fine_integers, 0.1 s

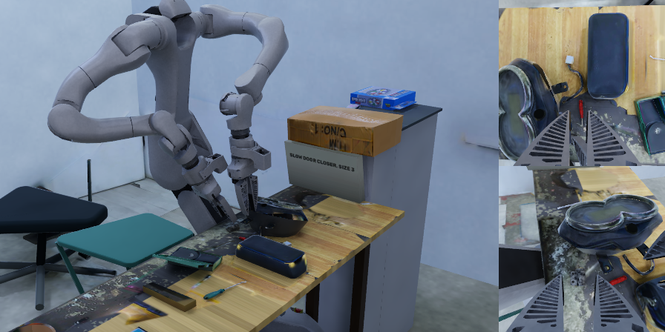R 230 -110 60, 32 39 -86, 83 -56 6, 56. L 324 -157 121, 9 4 -99, -31 -95 -7, 28. Camera 882 -1666 849, -33 88 -34, 94 35 0
22991,-10993,6021,-25077,-13638,-7202,5635,32387,-15656,12085,-30465,4844,-1341,2810

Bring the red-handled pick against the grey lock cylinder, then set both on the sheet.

22987,-10995,6015,-25090,-13634,-7218,5615,32420,-15749,11059,-30456,4315,-1316,2736
